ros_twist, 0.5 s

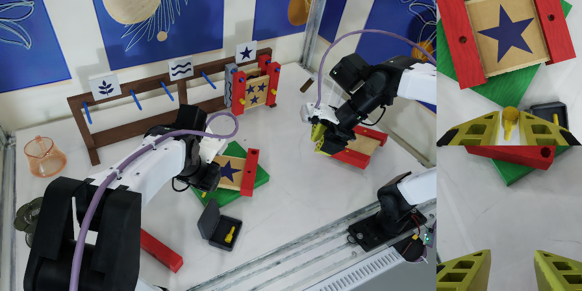R 207 -204 143, 21 43 -88, 92 -40 2, 35. L 235 86 110, 24 -41 -88, -80 -60 7, 14. Camera -200 257 693, 65 -29 -70, -41 -91 0

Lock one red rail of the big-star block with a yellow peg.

right_twist: {linear: {x: -0.031, y: 0.103, z: 0.003}, angular: {x: -0.26, y: -0.02, z: 0.38}}
right_gripper: {position: 0.022}
left_twist: {linear: {x: 0.052, y: -0.007, z: -0.001}, angular: {x: -0.42, y: -0.15, z: -0.17}}
left_gripper: {position: 0.008}
